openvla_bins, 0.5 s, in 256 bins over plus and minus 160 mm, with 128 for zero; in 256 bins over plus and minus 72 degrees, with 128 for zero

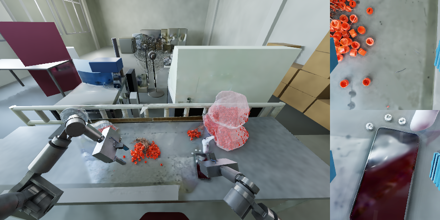R 236 290 644, -9 19 98, 99 -8 11, 74. L -221 249 616, 44 68 58, 9 61 -79, 74. Base. Camera 727, 0 -80 -61

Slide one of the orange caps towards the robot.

128 128 128 128 128 128 255 128 128 128 128 128 128 255 149 129 128
